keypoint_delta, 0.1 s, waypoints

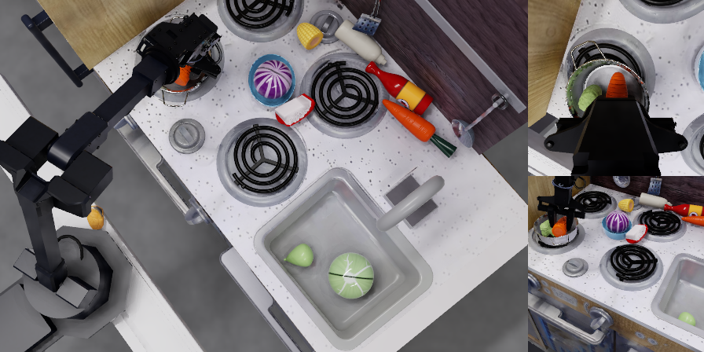R -116 975 348, -18 98 8, 89 20 -42, 27. Camera 1027, 0 98 18, 100 0 0

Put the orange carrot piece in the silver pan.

R500500501489498503511502493
